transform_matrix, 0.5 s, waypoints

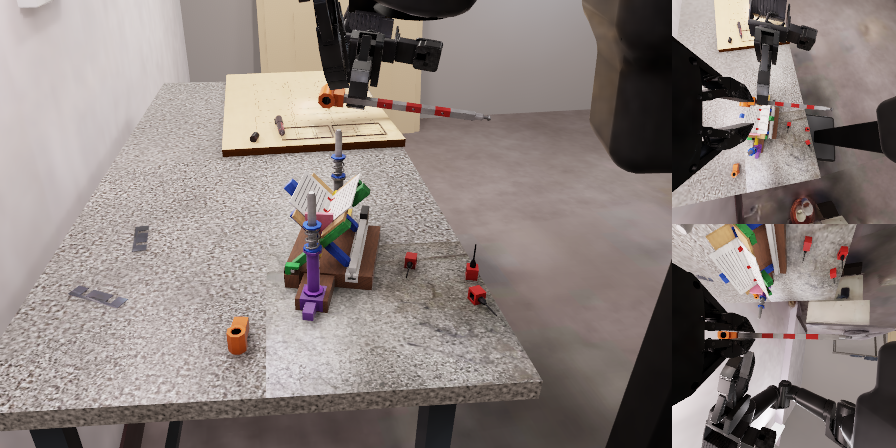R 356 -32 272, -4 98 -20, -11 20 97, 10. L 374 16 318, -12 -27 -95, -12 96 -26, 41. Camera 242 755 499, 16 -86 -48, -98 -18 0
right matrix: -0.993 -0.115 -0.041 0.356 -0.063 0.197 0.978 -0.032 -0.104 0.974 -0.203 0.272; gripper: 0.010
left matrix: -0.986 -0.119 -0.120 0.374 -0.083 0.959 -0.271 0.016 0.147 -0.258 -0.955 0.318; gripper: 0.041

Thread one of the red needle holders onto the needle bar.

right matrix: -0.995 -0.069 0.073 0.397 0.062 0.151 0.987 -0.071 -0.079 0.986 -0.146 0.267; gripper: 0.000
left matrix: -0.986 -0.121 -0.115 0.375 -0.087 0.959 -0.268 0.017 0.143 -0.254 -0.956 0.319; gripper: 0.042
